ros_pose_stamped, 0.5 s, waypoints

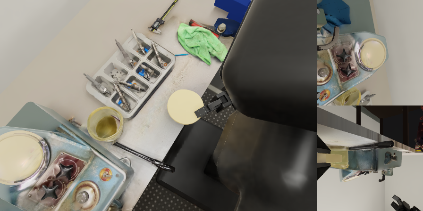R 109 -75 62, 57 82 0, 1 0 100, 14. L 256 432 316, 77 -31 -56, -38 -93 -1, 107. Camera 164 143 726, 13 -26 -96, -88 -47 0
right_pose: {position: {x: 0.1085, y: -0.0752, z: 0.0616}, orientation: {x: 0.212, y: 0.676, z: 0.675, w: 0.208}}
right_gripper: {position: 0.0143}
left_pose: {position: {x: 0.2557, y: 0.4318, z: 0.3163}, orientation: {x: 0.867, y: -0.174, z: 0.459, w: 0.085}}
left_gripper: {position: 0.1066}

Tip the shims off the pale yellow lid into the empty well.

right_pose: {position: {x: 0.1088, y: -0.0753, z: 0.0431}, orientation: {x: 0.212, y: 0.676, z: 0.675, w: 0.208}}
right_gripper: {position: 0.0000}
